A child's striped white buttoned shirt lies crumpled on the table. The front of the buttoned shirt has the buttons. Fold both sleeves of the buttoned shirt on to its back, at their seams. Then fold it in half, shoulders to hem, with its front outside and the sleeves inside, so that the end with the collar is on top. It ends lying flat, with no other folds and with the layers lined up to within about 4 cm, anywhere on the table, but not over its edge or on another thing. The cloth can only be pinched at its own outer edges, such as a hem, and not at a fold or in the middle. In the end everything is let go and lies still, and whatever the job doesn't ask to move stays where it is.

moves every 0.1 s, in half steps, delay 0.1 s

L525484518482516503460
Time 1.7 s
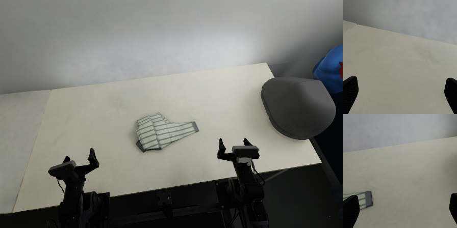C559 R564693335498529596600507500100 L404694320478527594595485526100

L547466536463534505460
L572456558451548508460
L585456569449552510479
L596474578447554514492
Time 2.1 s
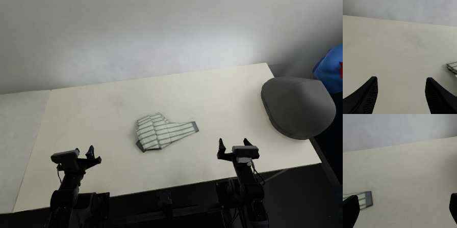C559 R564693335498529596600507500100 L411689326494545589599492511051

L604488581449554516500
L618506582450556520500
L630520579452556520500
L639538569454554520500
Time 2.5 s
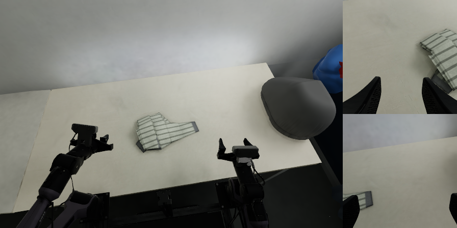C559 R564693335498529596600507500100 L428688339513570570598500482047

L644550560458554523500
L645564544460552523500
L646572532462550521500
L641582515466548521500
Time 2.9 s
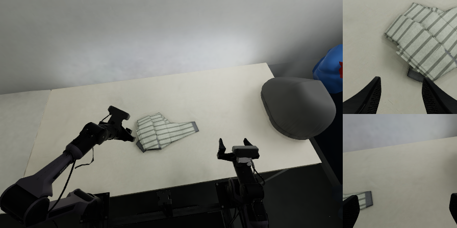C559 R564693335498529596600507500100 L454699349520588542586504450047

L640588503468546520500
L633596489470546520500
L630600478470544520500
L611592471474538518500
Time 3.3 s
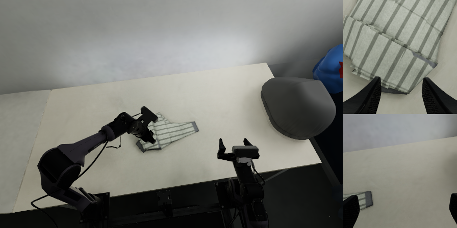C559 R564693335498529596600507500100 L473712350518596523572503431047

L593582467479534516500
L565562471485524513500
L548546476487518509500
L529524484492510505500
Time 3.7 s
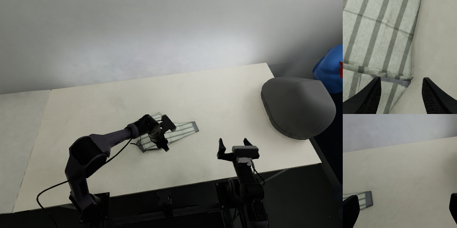C559 R564693335498529596600507500100 L486726345512599510559500419047

L517510489496506502500
L509502493
L508500495
L506500495
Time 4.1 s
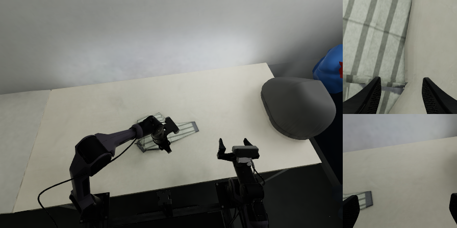C559 R564693335498529596600507500100 L488728344511599507557500418047

L506500495
L506500496
L504500498
hold
hold
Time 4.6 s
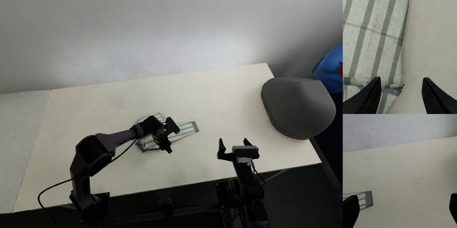C559 R564693335498529596600507500100 L489728344512599507556499417047

hold
L502506502500500500480
L504510504500498500480
L505512506500498500489
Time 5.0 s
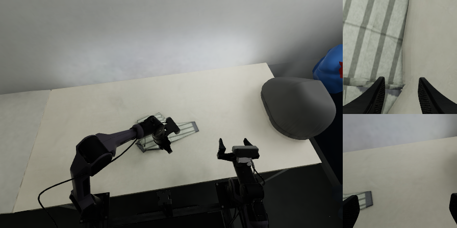C559 R564693335498529596600507500100 L489728344512599507556499417033

L505514506
L505514506500496500500
L507512509
L507514509
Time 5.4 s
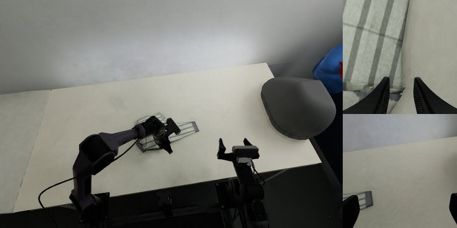C559 R564693335498529596600507500100 L489731344510599506556499417027

L505514506
L504512506
L504514506
L502518504
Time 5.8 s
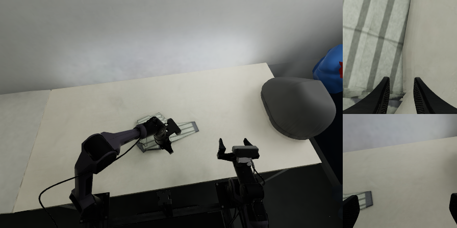C559 R564693335498529596600507500100 L490733345510599506557499418027

L500516502
L498518500
L496520500
L496520500
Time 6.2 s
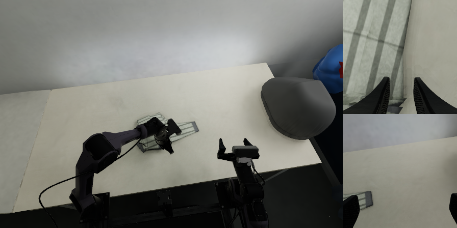C559 R564693335498529596600507500100 L490734345511599506557499418027

L496520500
L496522500
L496520500
L496520500
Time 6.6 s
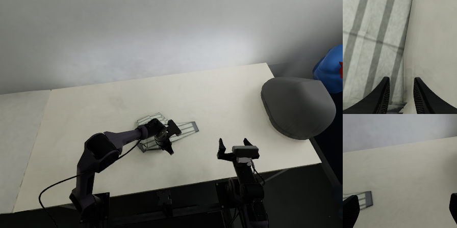C559 R564693335498529596600507500100 L491737345511599506557499418027

L496522500
L496520500
L496522500
L494522498
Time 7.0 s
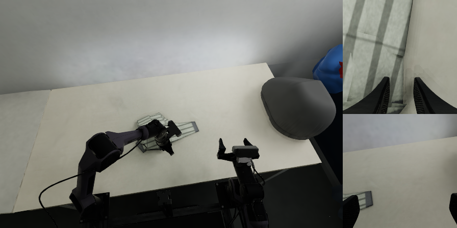C559 R564693335498529596600507500100 L491739346511599507557499418027

L492524495
L490528495
L500500500500500500500
L500500500
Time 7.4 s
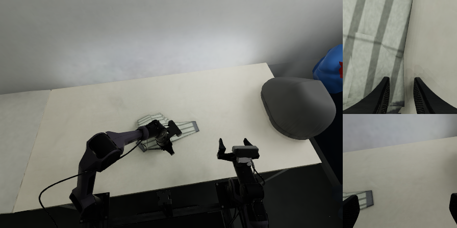C559 R564693335498529596600507500100 L492739346513599508557499418027

L498502498
L498504500
L496506498500498500473
L496508498500498500473
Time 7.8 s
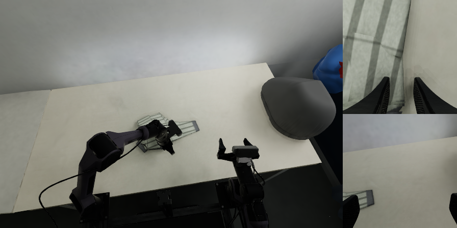C559 R564693335498529596600507500100 L492739347513599508557499418014

L496510498500498500487
L494510496498500502489
L494510496498500502489
L494508498498500502489
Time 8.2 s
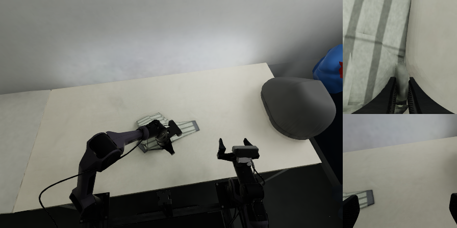C559 R564693335498529596600507500100 L492739346513599508557499418012

L494508498
L494508498
L494508498
L494508498
L494506498
L496506498
L496506498
L496504498
L496504498
L496504500
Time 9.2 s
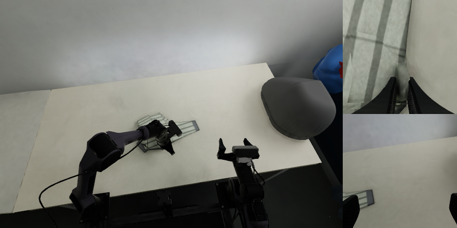C559 R564693335498529596600507500100 L492739346513599508557499418012

L496504500
L496504500
L498502498
hold
hold
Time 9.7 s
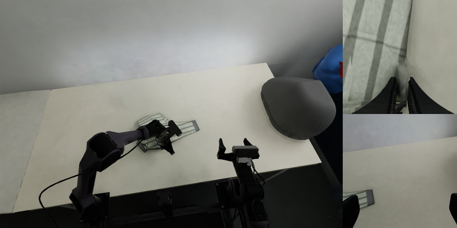C559 R564693335498529596600507500100 L492739347513599508557499418012

hold
hold
hold
hold
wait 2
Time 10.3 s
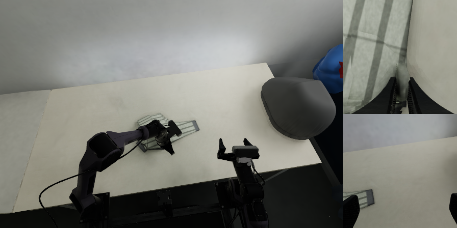C559 R564693335498529596600507500100 L492739346513599508557499418012

hold
hold
hold
L472456502512504495490
L444410503527508488490
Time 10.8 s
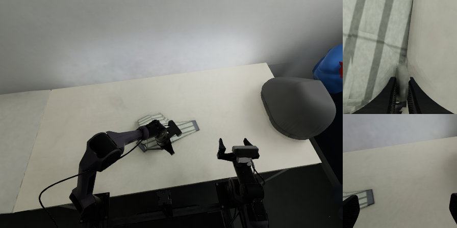C559 R564693335498529596600507500100 L491739346513599508557499418012

L425372510539510485490
L429338528550512478490
L435326535556510476490
L433326531556508478490
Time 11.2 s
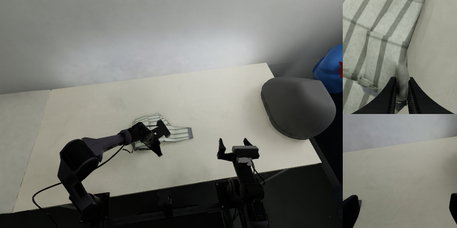C559 R564693335498529596600507500100 L476722344519595523553510416012

L446320522554506480490
L461314513550504482490
L472308504546502482490
L472308494539500483490
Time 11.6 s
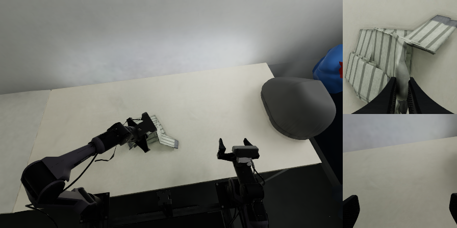C559 R564693335498529596600507500100 L468699345526586543552525418012

L477302492539498483490
L479298490539496483490
L477296488539496485490
L473296486537494485490
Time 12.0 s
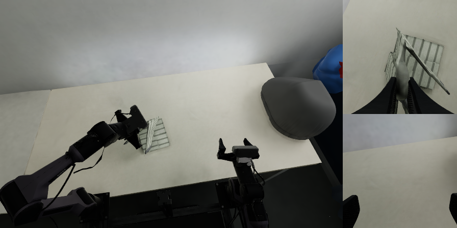C559 R564693335498529596600507500100 L465677344529579555553534422012

L474296480535496483490
L474296474536496479490
L483298461534502473490
L488298451535506469490
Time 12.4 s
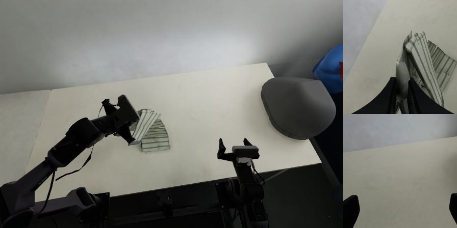C559 R564693335498529596600507500100 L463651341532569565555543428012

L493300443535512461490
L493300441538516457490
L488316445536516457490
L486334451533516461490
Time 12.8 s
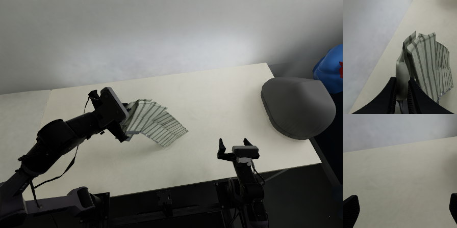C559 R564693335498529596600507500100 L466626334546553571555545430012

L479366460527512466490
L476388468522508472490
L476416478518504477490
L473434486514502481490
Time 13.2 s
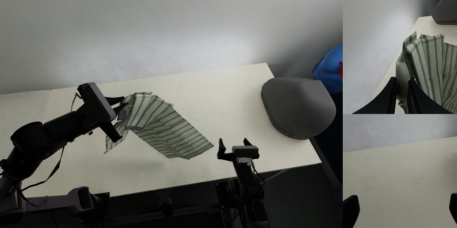C559 R564693335498529596600507500100 L468610328558540571555546430012

L473448490511500485490
L475450490509500485490
L475450490509498485490
L475452492509498485490
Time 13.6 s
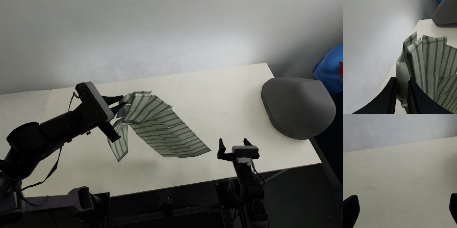C559 R564693335498529596600507500100 L467609328558539571555546430012

L479460492507498487490
L482472495505498490490
L490484497505500492490
L498494500
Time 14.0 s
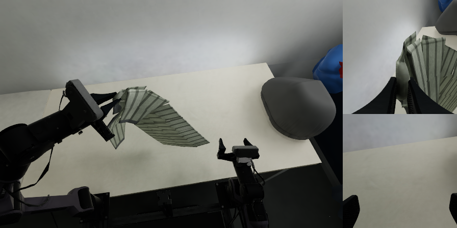C559 R564693335498529596600507500100 L464604327559534573558545432012

hold
L506506500
L506508500
L504508500
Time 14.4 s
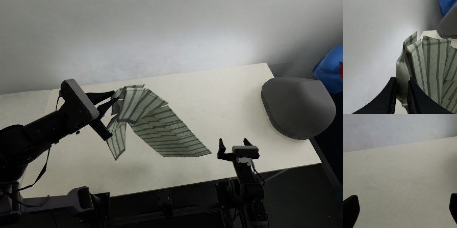C559 R564693335498529596600507500100 L464603327560532573558546433012

L502504500
hold
hold
hold
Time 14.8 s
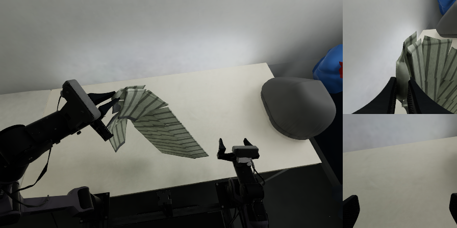C559 R564693335498529596600507500100 L464603327560532573558546433012

hold
hold
hold
hold
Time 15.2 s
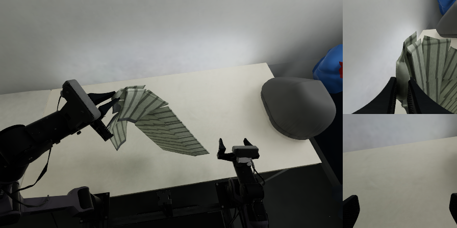C559 R564693335498529596600507500100 L464603327560532573558546433012

hold
hold
hold
hold
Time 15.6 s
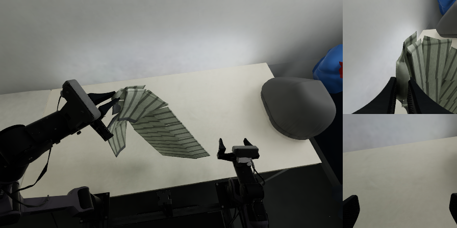C559 R564693335498529596600507500100 L464603327560532573558546433012

hold
hold
hold
hold
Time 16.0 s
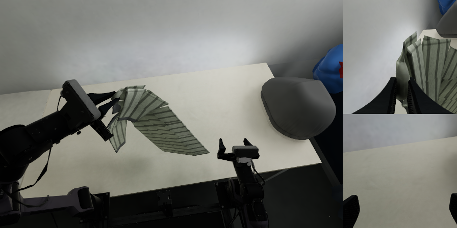C559 R564693335498529596600507500100 L464603327560532573558546433012

hold
hold
hold
hold
